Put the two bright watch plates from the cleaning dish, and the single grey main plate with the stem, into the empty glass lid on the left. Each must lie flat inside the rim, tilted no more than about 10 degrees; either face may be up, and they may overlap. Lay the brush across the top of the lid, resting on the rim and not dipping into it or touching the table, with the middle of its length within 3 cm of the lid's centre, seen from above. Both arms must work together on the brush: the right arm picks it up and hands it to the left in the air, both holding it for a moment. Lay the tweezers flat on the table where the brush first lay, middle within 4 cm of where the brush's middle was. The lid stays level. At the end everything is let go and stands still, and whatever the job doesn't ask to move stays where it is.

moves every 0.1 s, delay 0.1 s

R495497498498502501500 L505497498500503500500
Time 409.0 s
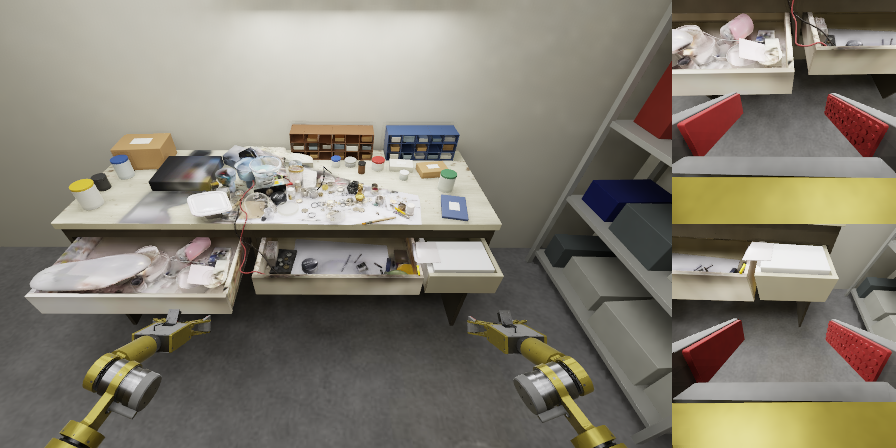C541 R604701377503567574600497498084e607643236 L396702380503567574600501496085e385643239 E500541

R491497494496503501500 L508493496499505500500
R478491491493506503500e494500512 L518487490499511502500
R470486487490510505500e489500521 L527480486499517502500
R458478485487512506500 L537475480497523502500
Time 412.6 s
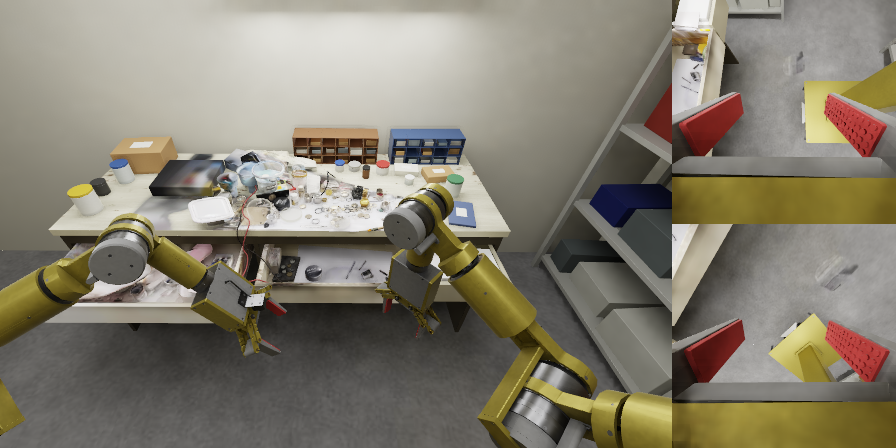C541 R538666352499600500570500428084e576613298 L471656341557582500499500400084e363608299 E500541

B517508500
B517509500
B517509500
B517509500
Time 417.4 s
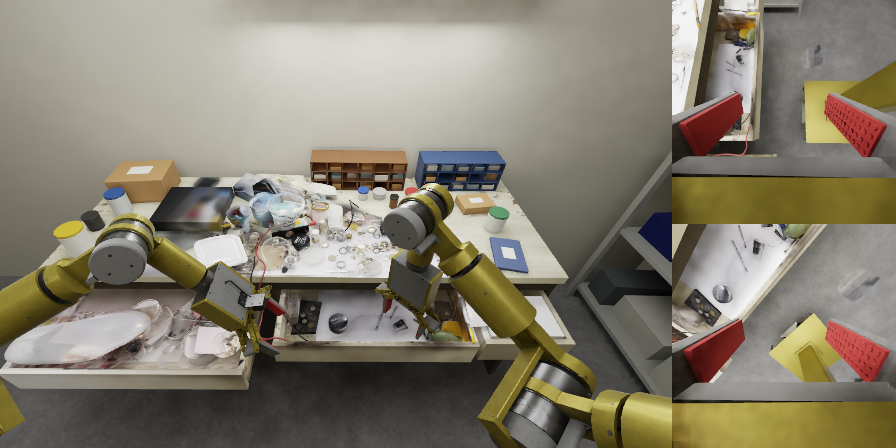C541 R537668354499600500570500428084e576615300 L471658343557582500499500400084e363610300 E500541

B517509500
B517508500
B517508500
B518508500
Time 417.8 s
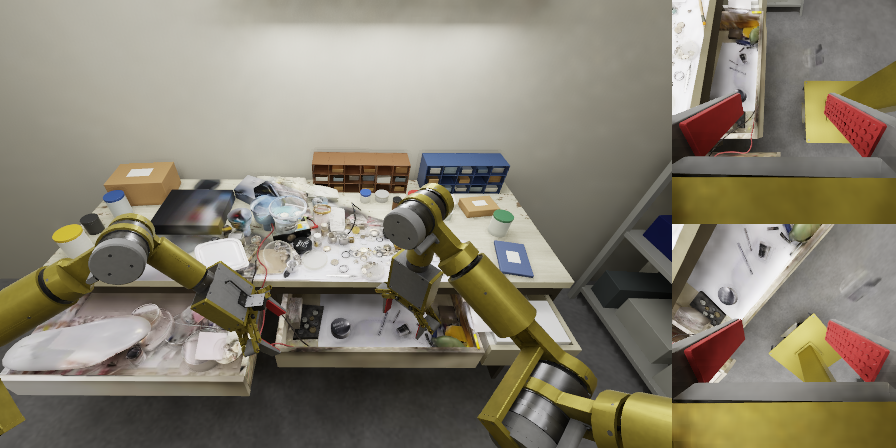C541 R536666352499600500569500428084e574612297 L469656341557582499498500400084e361607300 E500541

B518509500
B518509500
B517509500
B517509500
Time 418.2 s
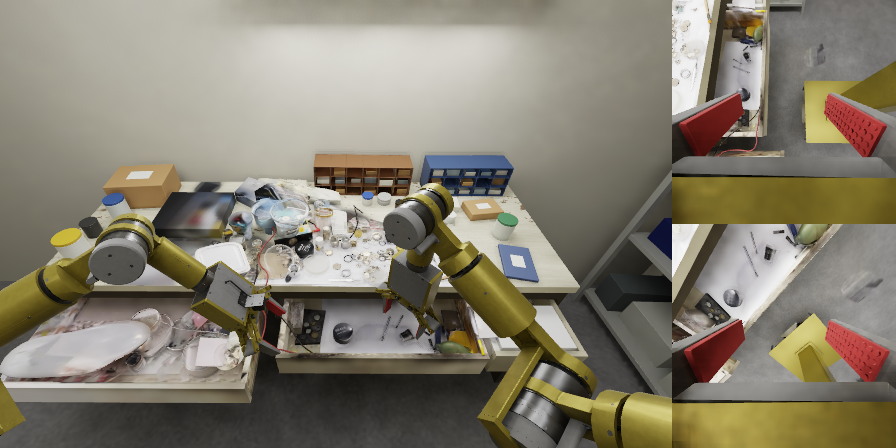C541 R539667353499600500570500429084e578613298 L473657341557582500499500400084e365608299 E500541

B517509500
B517509500
B517509500
B517509500
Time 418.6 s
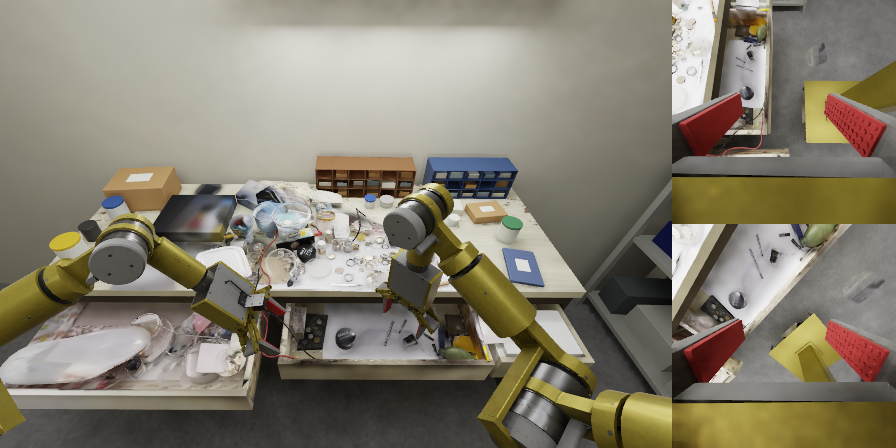C541 R540665354499600500570500428084e578612300 L473655343557582500499500400084e365607301 E500541

B517509500
B517509500
B518509500
B518508500
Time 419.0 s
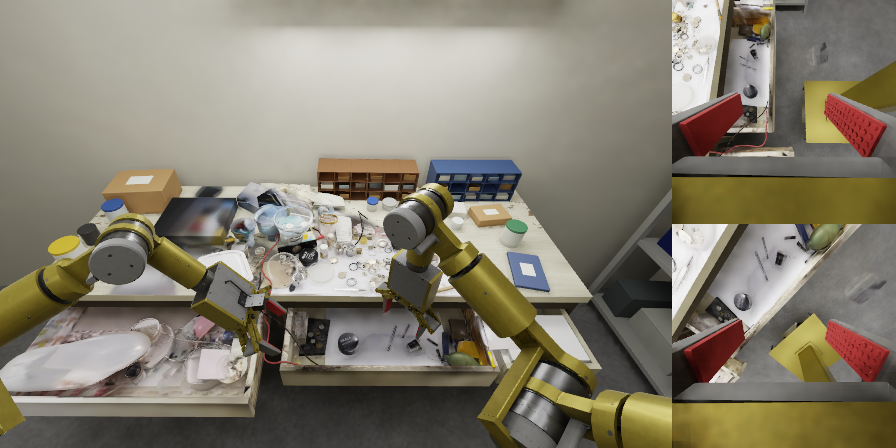C541 R535673351499600500570500428084e573620297 L469663340557582499498500400084e360615298 E500541

B518508500
B517508500
B517509500
B517509500
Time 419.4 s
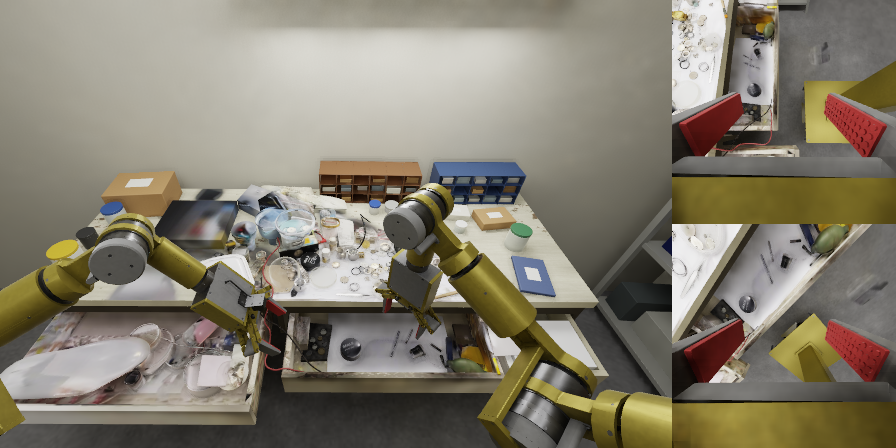C541 R536665350499600500569500428084e574612295 L469656339557582499498500400084e361607297 E500541

B517509500
B517509500
B517509500
B517509500
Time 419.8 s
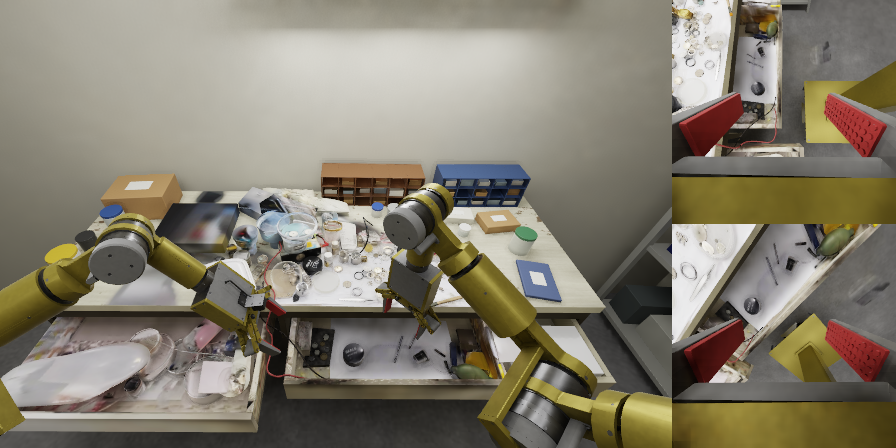C541 R538666353499600500569500428084e576613298 L472656342557582499498500400084e363608300 E500541

B517509500
B518509500
B518509500
B518509500
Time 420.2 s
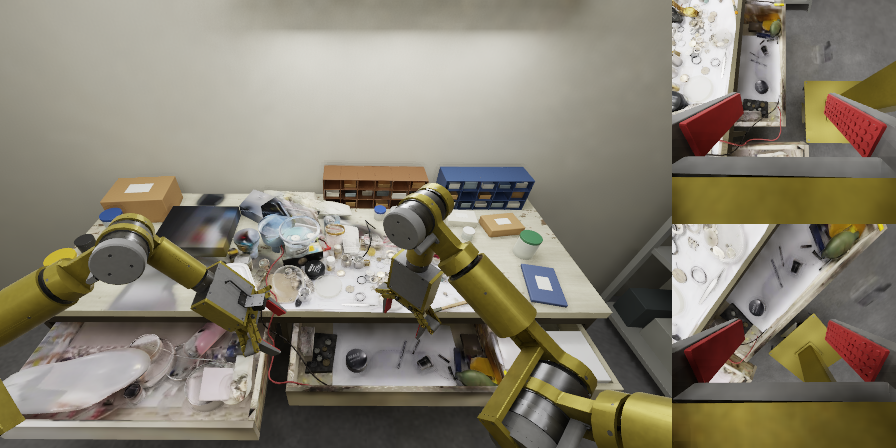C541 R538667352499600500570500428084e577614297 L472657340557582500499500400084e364609298 E500541

B517509500
B517508500
B517508500
B517508500
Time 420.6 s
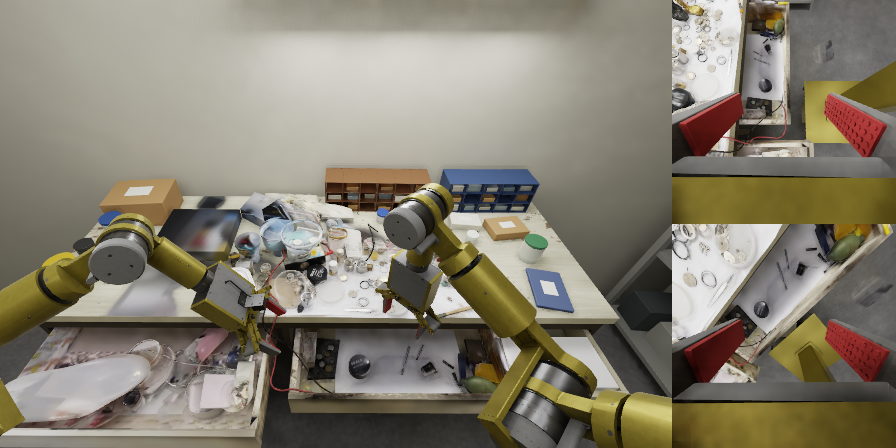C542 R537669350499600500570500428084e575616295 L470660339557582500498500400084e362611297 E500541

B517509500
B517509500
B517509500
B517509500
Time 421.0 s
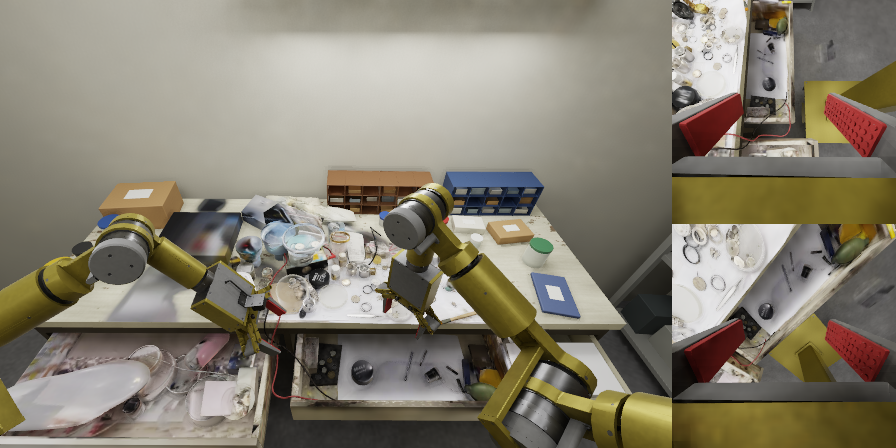C541 R543665352499600500570500428084e582611298 L477655341557582499498500400084e369606299 E500541

B518509500
B518509500
B518509500
B517509500
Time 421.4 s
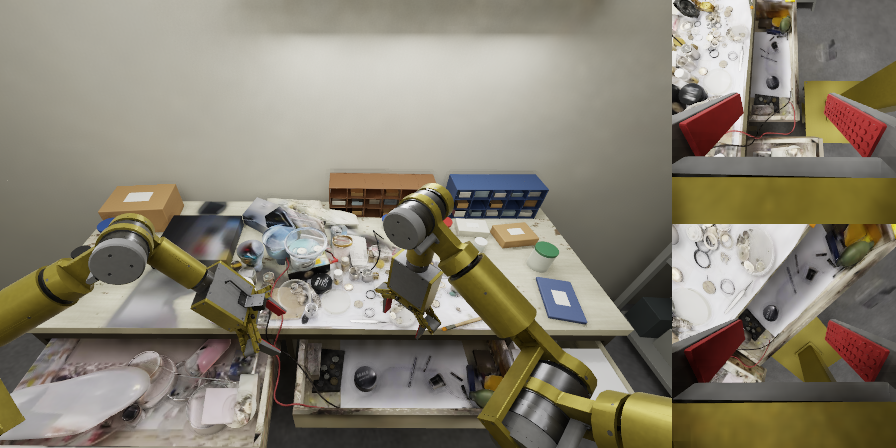C541 R538672351499600500570500428084e576619297 L472662340557582500499500400084e364614298 E500541

B517509500
B517508500
B517508500
B517508500
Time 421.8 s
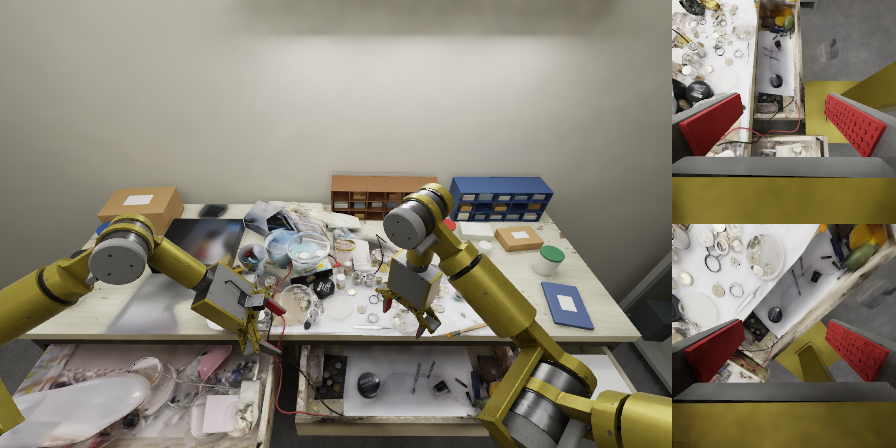C541 R537668352499600500570500428084e575615298 L471658341557582500499500400084e363610299 E500541

B517509500
B517509500
B518509500
B518509500
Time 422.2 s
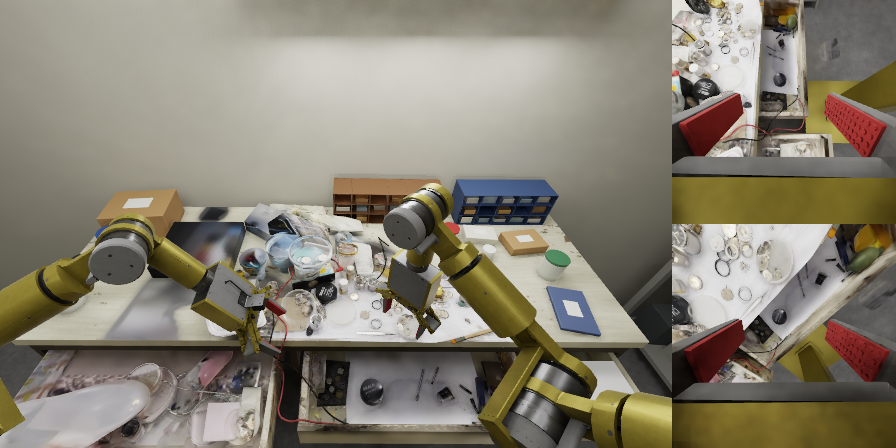C541 R537667351499600500570500428084e576614297 L471658340557582500499500400084e363609298 E500541

B518509500
B517509500
B517509500
B517509500
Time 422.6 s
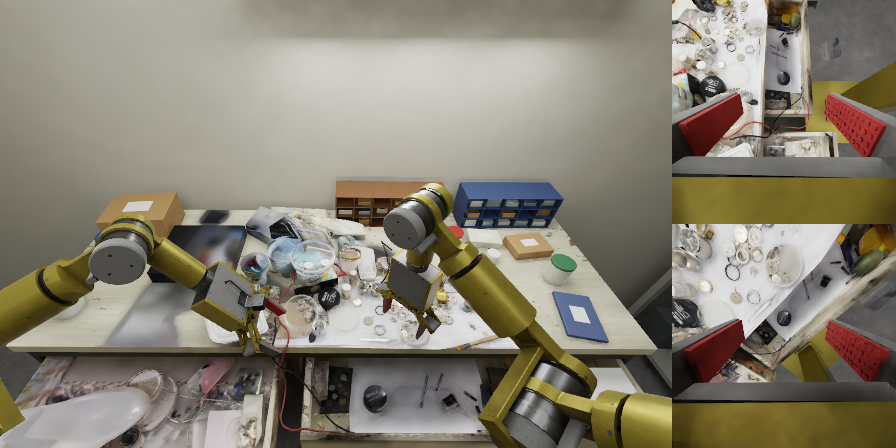C540 R538663355499600500569500427084e576610300 L472654345557582499497500400084e363605305 E500541

B517509500
B517509500
B517509500
B517508500
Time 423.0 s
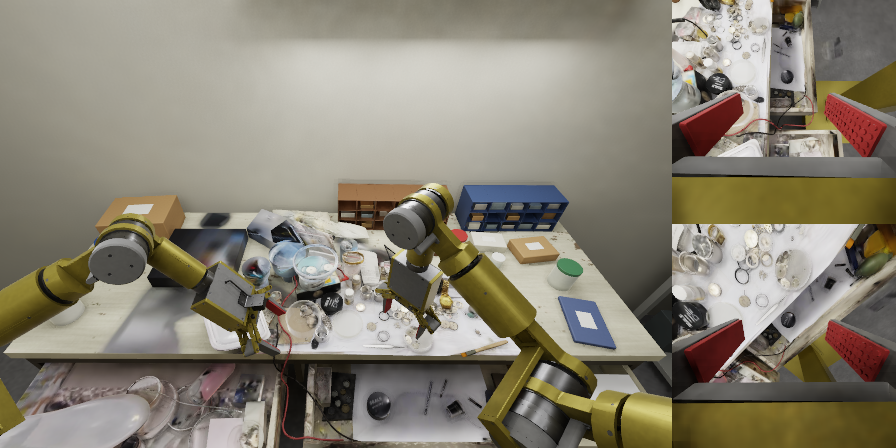C541 R537668354499600500570500428084e576615299 L471659343557582500499500400084e363610300 E500541

B517508500
B517508500
B517509500
B518509500
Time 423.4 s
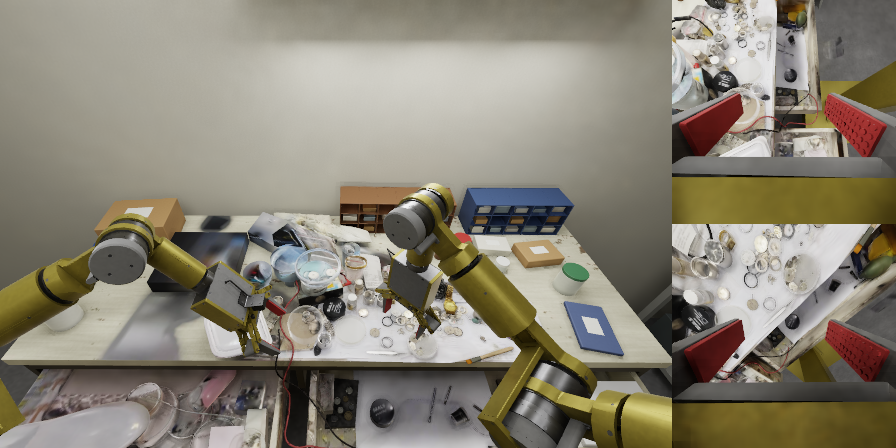C541 R535667356499600500570500428084e574613302 L469657345557582500499500400084e361609303 E500541

B518509500
B518509500
B517509500
B517509500
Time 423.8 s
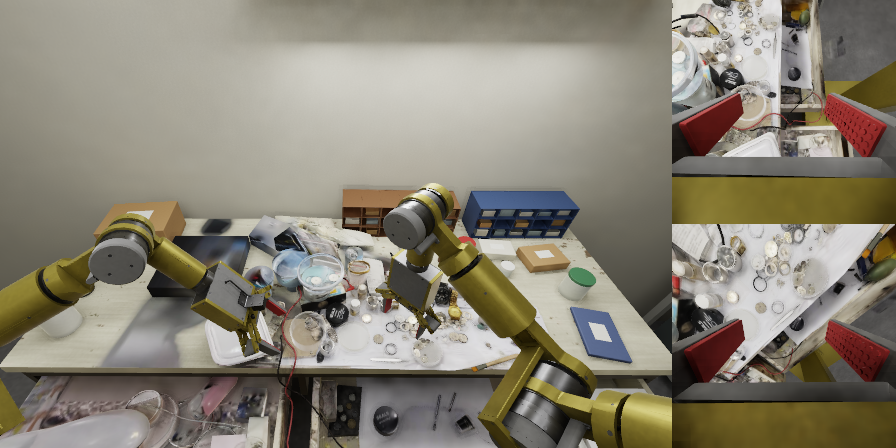C541 R537666350499600500570500428084e575613295 L471656339557582500499500400084e363608297 E500541

B517509500
B517509500
B517509500
B517509500
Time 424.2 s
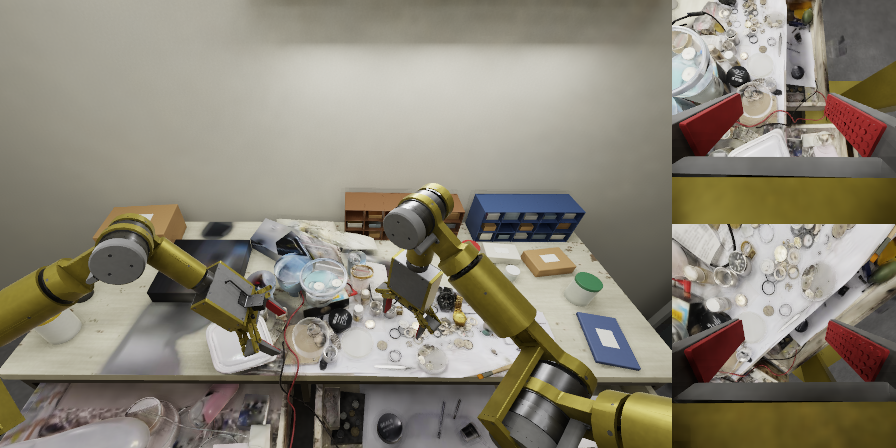C541 R540667351499600500569500427084e577614296 L473657341557582499497500400084e365609300 E500541

B517508500
B517508500
B518508500
B513507500
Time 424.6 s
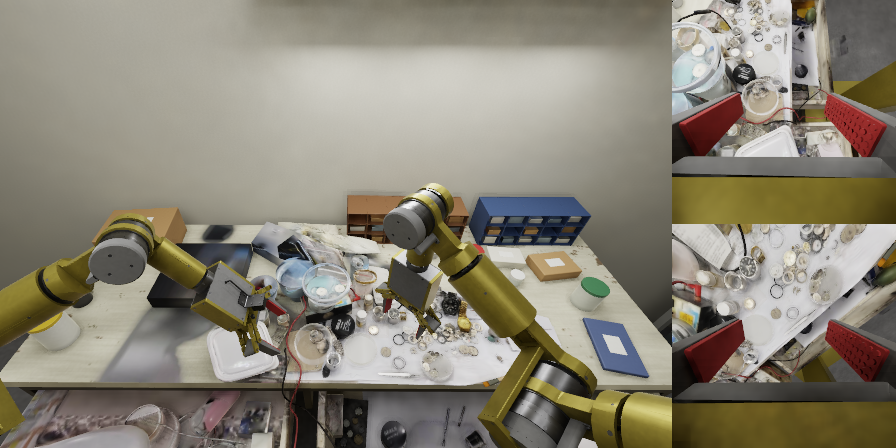C541 R536668353499600500570500429084e575614298 L470658341557582500499500400084e362609298 E500541

B509505500
B504503500
hold
hold
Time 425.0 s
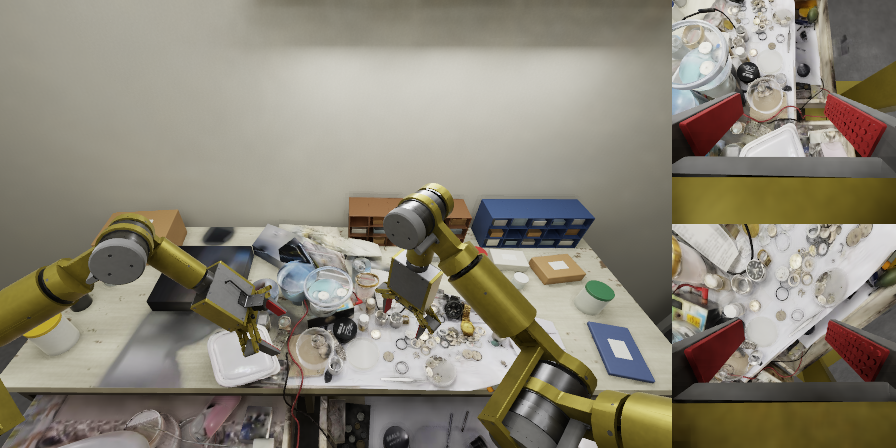C541 R539666352499600500570500428084e577613297 L472656341557582500499500400084e364608299 E500541

hold
R499505500500504500460
R498511500500509500460
R496522498500517500464
R495532497500525500483e507511493
R494538495500528500500e509511494
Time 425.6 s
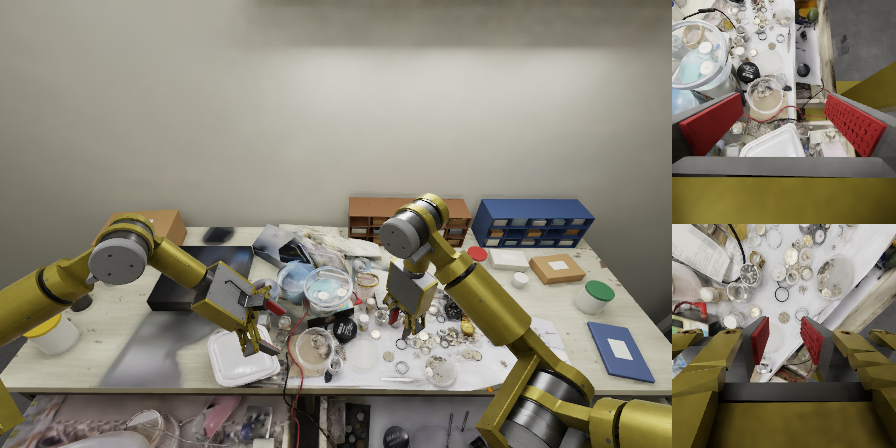C541 R537673353499600501553501415035e576615295 L472656341557582500499500400084e364608299 E500541

R497540496500529499500
R496539496499527499500
R494537496499524500500
R496529496500516500500e509504499
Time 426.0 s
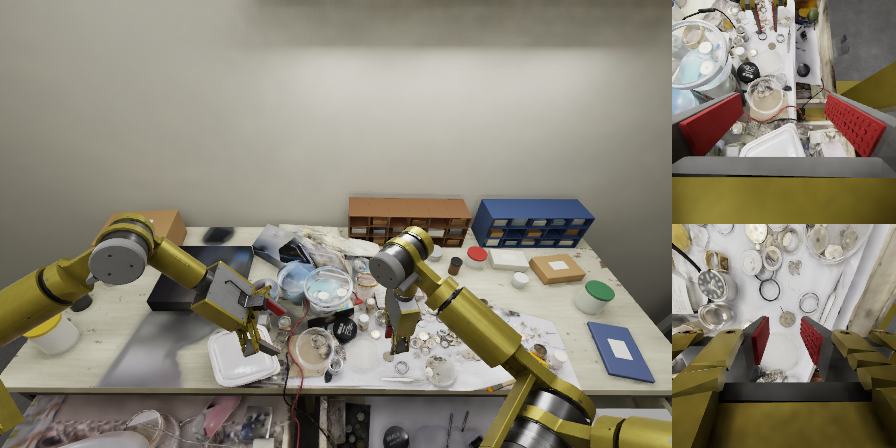C541 R535690352500600501511501401035e577620291 L472656341557582500499500400084e364608299 E500541

R498523497500508500500e515502505
R503514501
R501507499
R500503500e507497506
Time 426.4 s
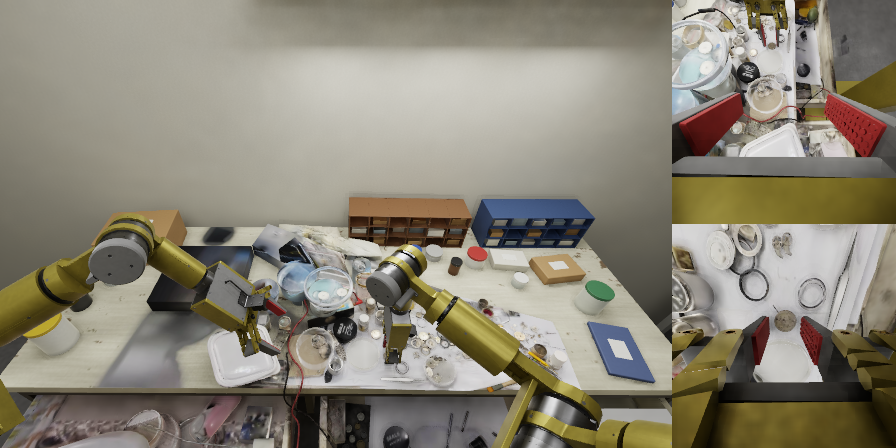C541 R534698351499600501499501400035e580621290 L472656341557582500499500400084e364608299 E500541

Re507497506
R503500501
hold
hold
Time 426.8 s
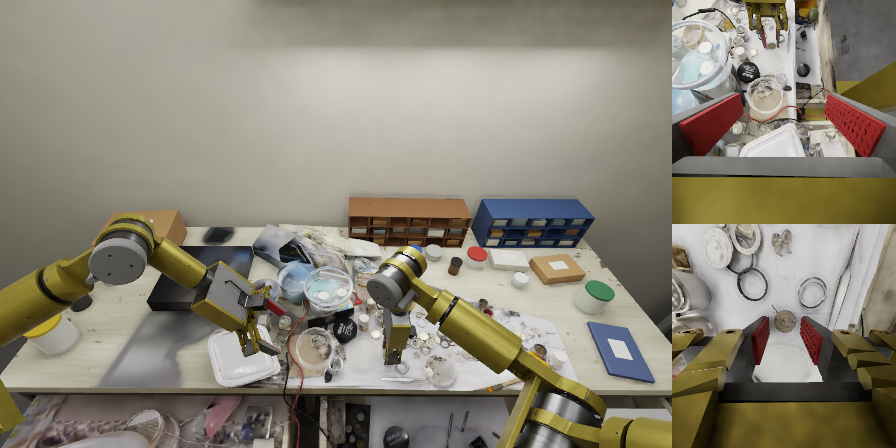C541 R534699351499600501499501400035e582621292 L472656341557582500499500400084e364608299 E500541

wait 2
R500501500
R501503499
R501504500e510496508
R500505500e512494511
R503504501
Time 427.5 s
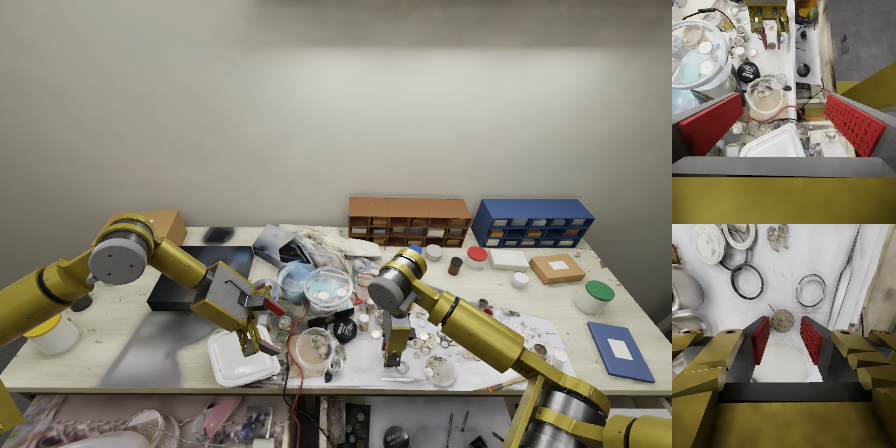C541 R534700350499600501499501400035e583620293 L472656341557582500499500400084e364608299 E500541

R502502500
hold
Re504496505
Re504496505
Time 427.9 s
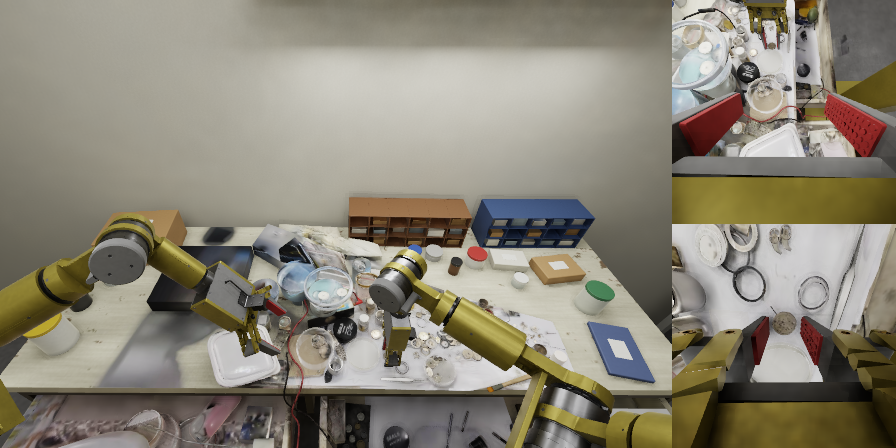C541 R534700351499600501499501400036e585620294 L472656341557582500499500400084e364608299 E500541

hold
hold
R500501500
hold
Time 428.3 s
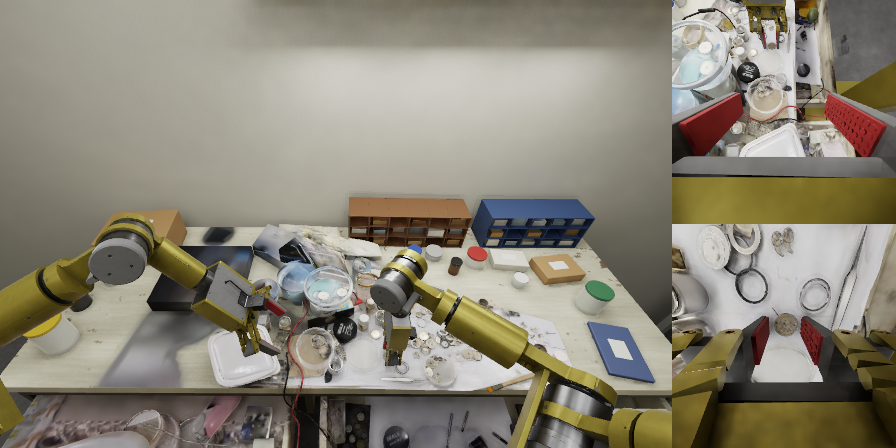C541 R535700351500600501499501400036e586619295 L472656341557582500499500400084e364608299 E500541

hold
Re503496505
Re503496505
hold
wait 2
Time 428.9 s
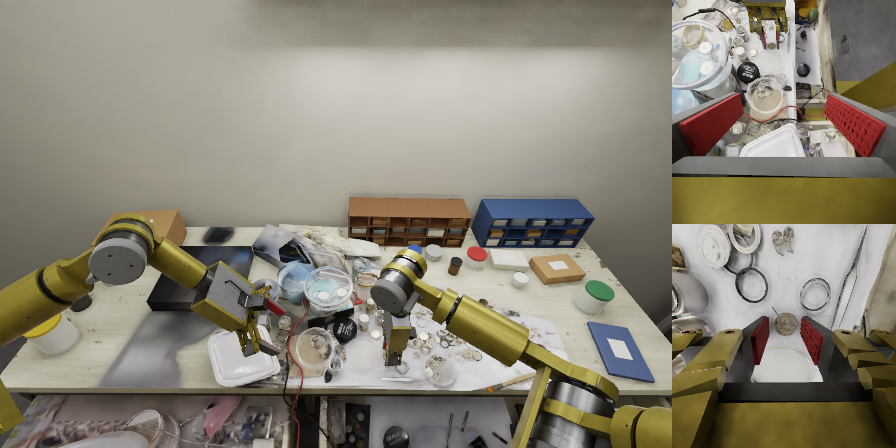C541 R534700351500600501500501400036e587619296 L472656341557582500499500400084e364608299 E500541

R500500500500500500495
R500500500500500500495
R500500500500500500495
R500501500500500500495
R500501500500500500495
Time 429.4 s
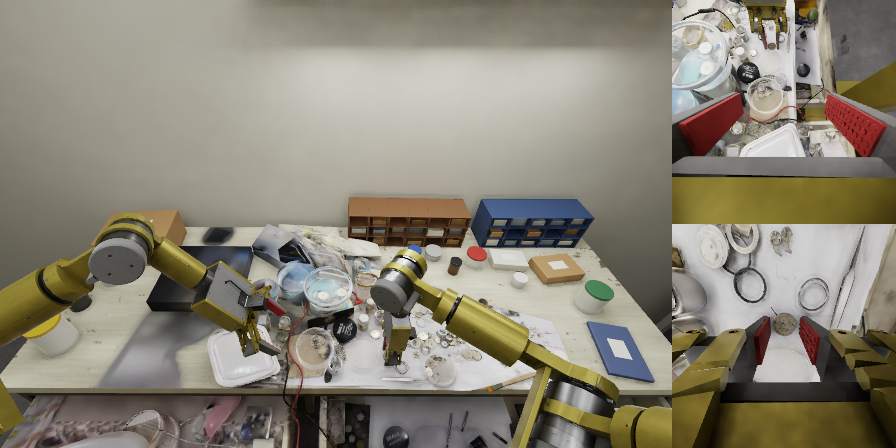C541 R534700351499600501500501400033e587619296 L472656341557582500499500400084e364608299 E500541

R500500499500500500495
R499500498499500500495
R500500499500500500495
R500500500500500500495
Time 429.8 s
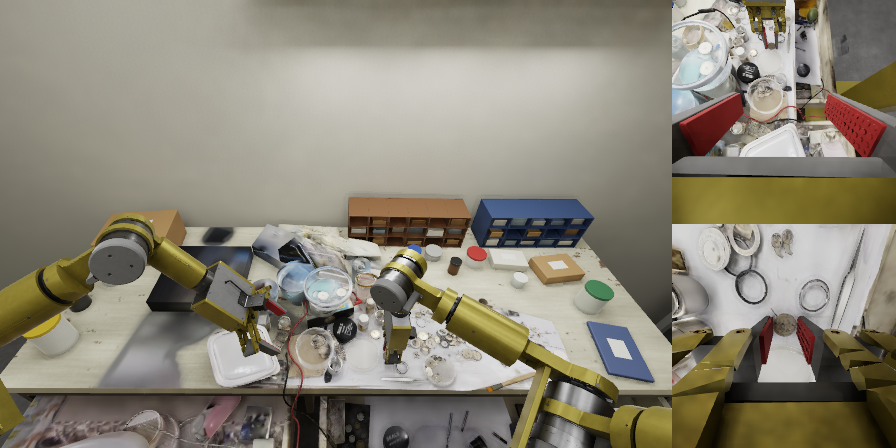C541 R534700351500600501500501400027e587618296 L472656341557582500499500400084e364608299 E500541

R500500500500500500495
R500500500500500500495
R500500499500500500509
hold
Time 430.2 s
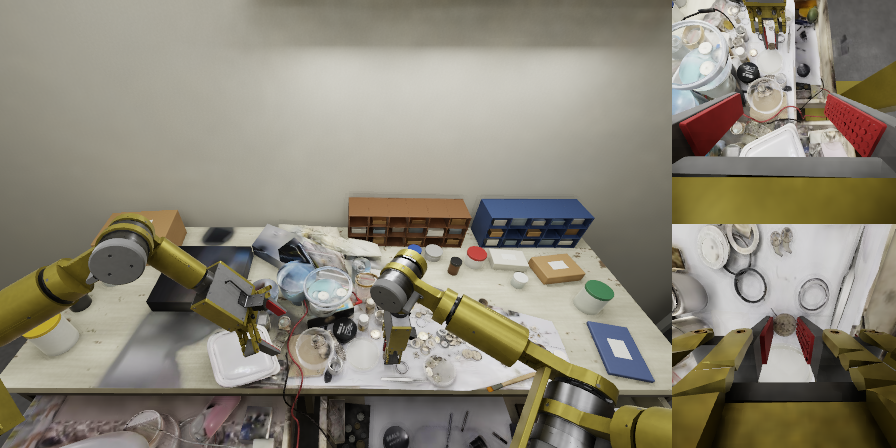C541 R534700351499600501500501400026e587619295 L472656341557582500499500400084e364608299 E500541

hold
hold
R500501500
R500501500
hold
hold
hold
hold
R500501500
R500501500
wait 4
R500499500
R500498500
R500493500
R500489501
R499488501500498500500e504493508
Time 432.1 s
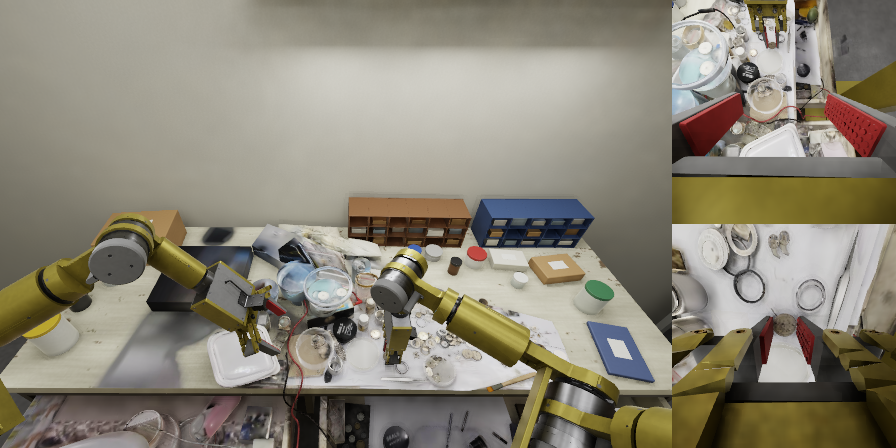C541 R534699350500600501500501400026e587618296 L472656341557582500499500400084e364608299 E500541

R498487501500497500500e504492509
R497492502500491500500
R493497502500486500500
R492498502500485500500
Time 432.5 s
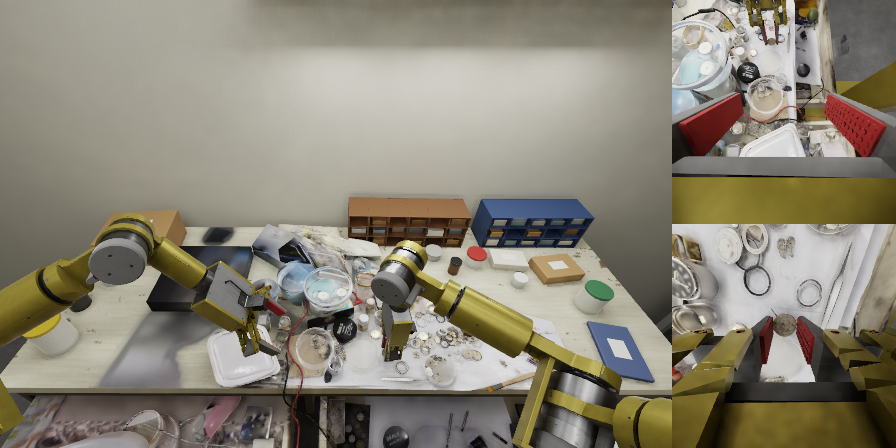C541 R533695350500600501510501401026e588616299 L472656341557582500499500400084e364608299 E500541

R492499502500484500500
R492500502500484500500
R492500502500483500500
R491499503500483500500
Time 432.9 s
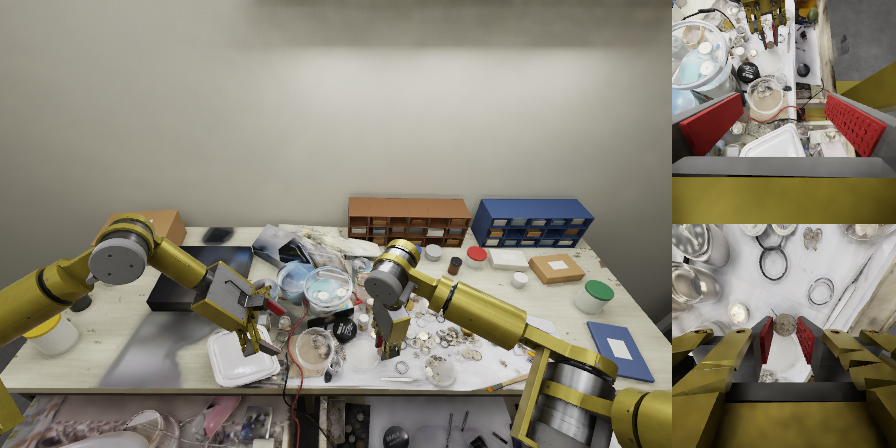C541 R530695351500600500535500406026e587613301 L472656341557582500499500400084e364608299 E500541

R491499503500484500500
R491499502500484500500e490496500
R492499502500483499500e489497499
R490500501500484500500
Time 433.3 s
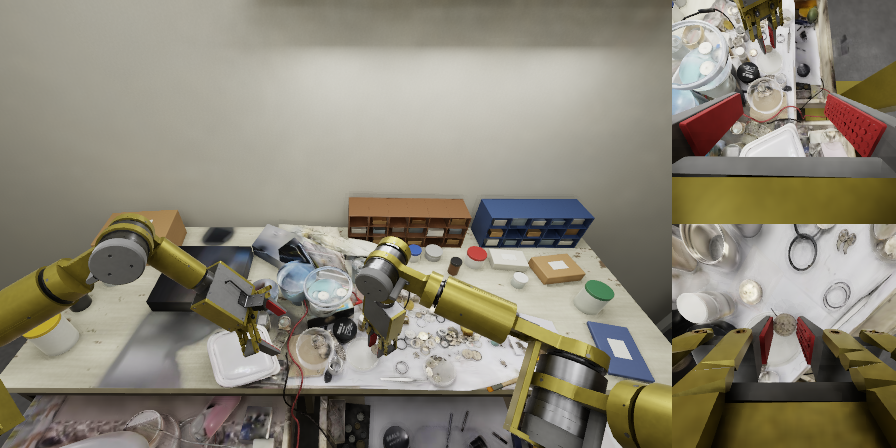C541 R526695352500600500559500419026e583610302 L472656341557582500499500400084e364608299 E500541

R491500501500484500500
R492500502500483500500
R491499502500483500500
R492501502500486500500
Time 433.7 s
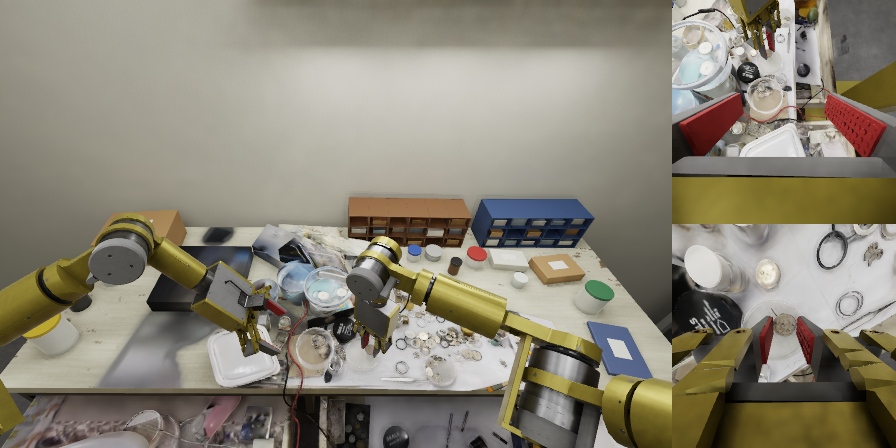C541 R522695353500600500578500437026e580607303 L472656341557582500499500400084e364608299 E500541

R493504502500488500500e490500497
R497508502500493500500e492503495
R498511500
R501507501
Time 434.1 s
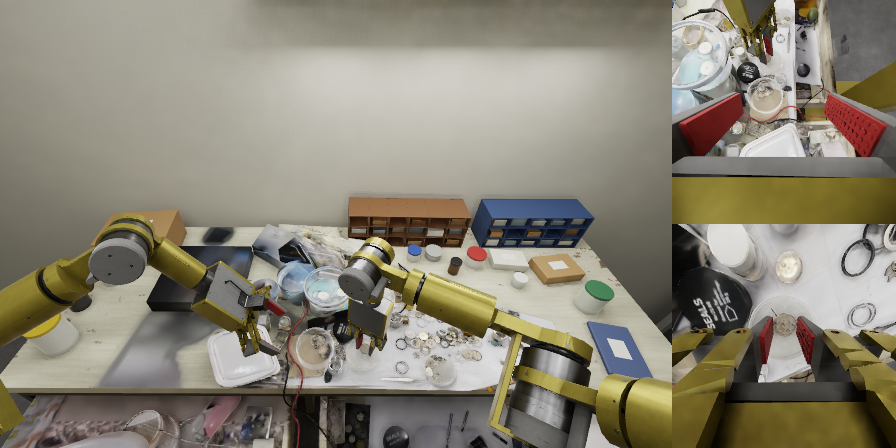C541 R520697354500600500586500449026e576606303 L472656341557582500499500400084e364608299 E500541

R502503501
hold
hold
hold
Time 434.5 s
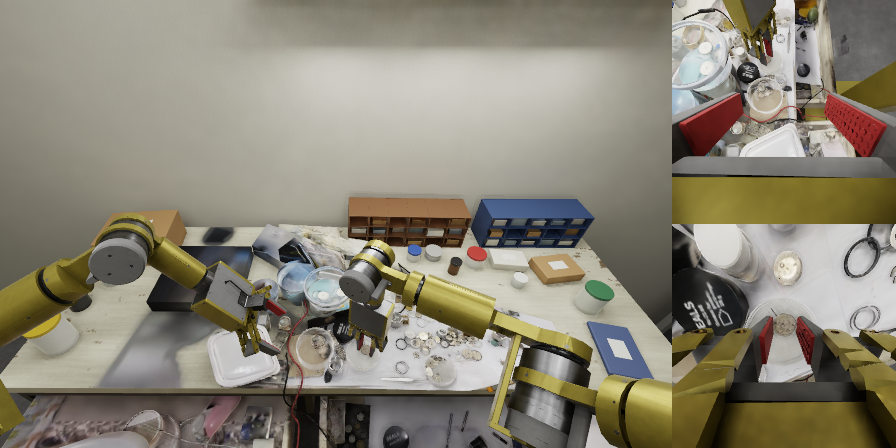C541 R520698354500600500586500449026e576606303 L472656341557582500499500400084e364608299 E500541

hold
R500500500500500500514
R500500501500500500507
hold
hold
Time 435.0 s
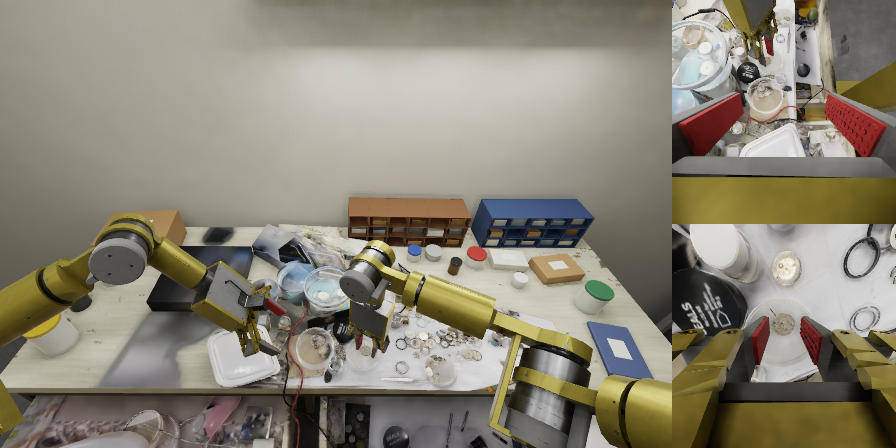C541 R520699354500600500586500449035e576606303 L472656341557582500499500400084e364608299 E500541

hold
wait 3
R500499500
R500497500
R504492498500503500500
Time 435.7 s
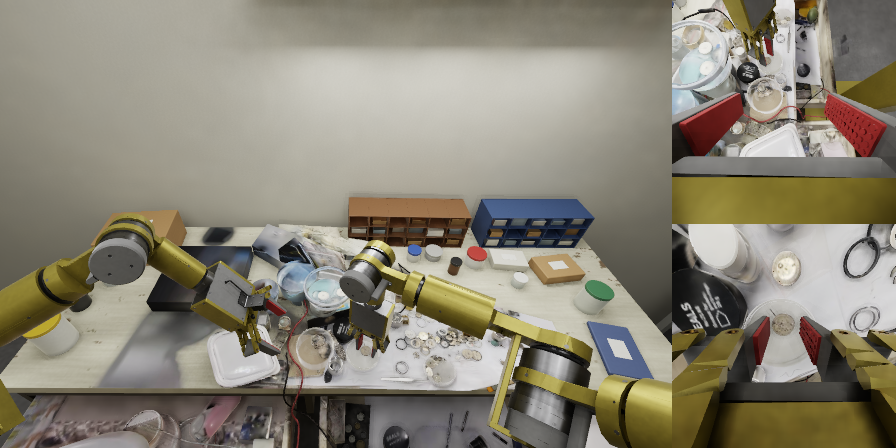C541 R520699354500600500586500449034e577606303 L472656341557582500499500400084e364608299 E500541

R508487496500506500500
R519488492500515500508
R529490488501523500508
R536495485501527500506
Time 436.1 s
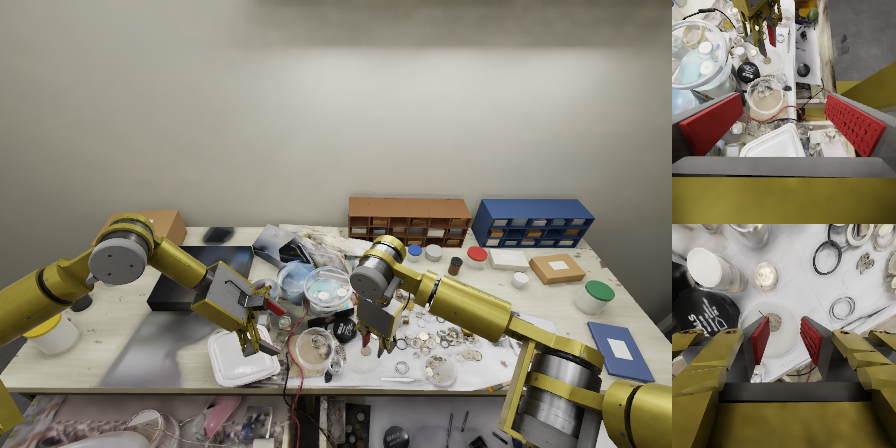C541 R526693351500600501576500435037e583611301 L472656341557582500499500400084e364608299 E500541

R540498483500530500500
R541498483500530500500
R541498483500530501500
R537500487500523501500
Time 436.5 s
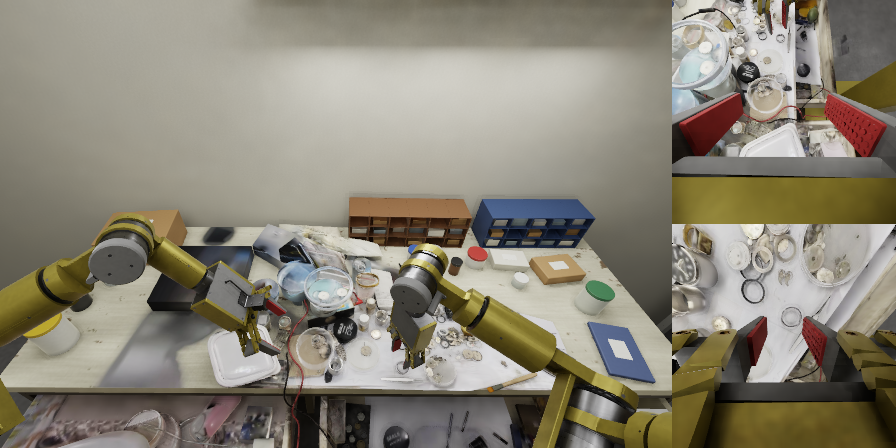C541 R543691344500600501538501407040e595622293 L472656341557582500499500400084e364608299 E500541

R533502491500516500500
R522502496500509500500
R513502500
R507500501
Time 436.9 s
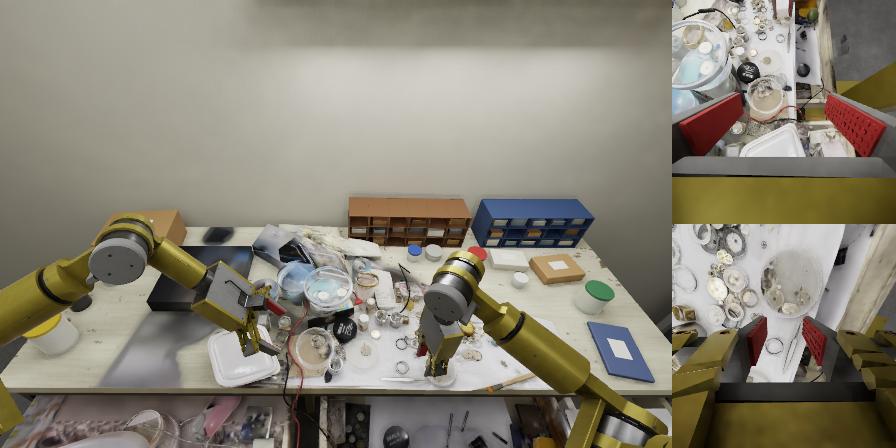C541 R555692341500600501518501402040e603627287 L472656341557582500499500400084e364608299 E500541

R502500500
hold
hold
R502500500500505500517
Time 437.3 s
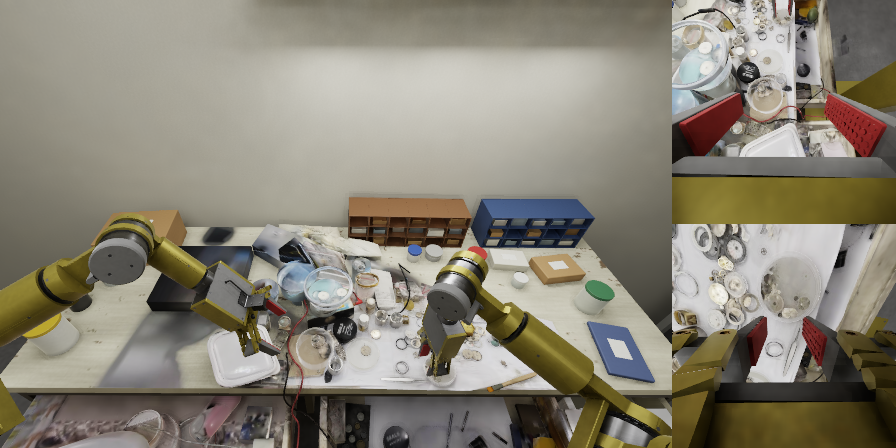C541 R556692342500600501517501402040e604628287 L472656341557582500499500400084e364608299 E500541

R504501500500509500517
R507502499499517500512
R510503499499524500500
R511503499500527500500
